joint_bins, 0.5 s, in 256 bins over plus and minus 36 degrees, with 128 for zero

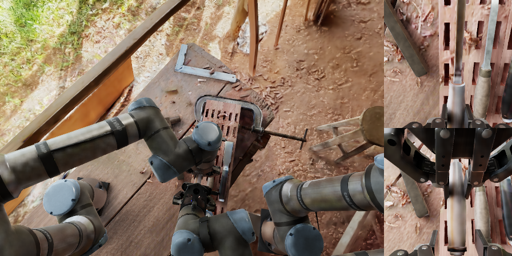R joints 25 -74 -130 -78 68 117, 92 -38 164, 42 -1 -91, -1 -100 1, 47. L joints -138 -92 -112 -76 80 -46, 155 -39 163, -24 0 -97, -1 -100 0, 22. Camera 80 -26 1013, 28 5 -96, 18 -98 0

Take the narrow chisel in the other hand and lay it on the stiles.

128 128 128 128 128 128 21 128 128 128 128 128 128 2
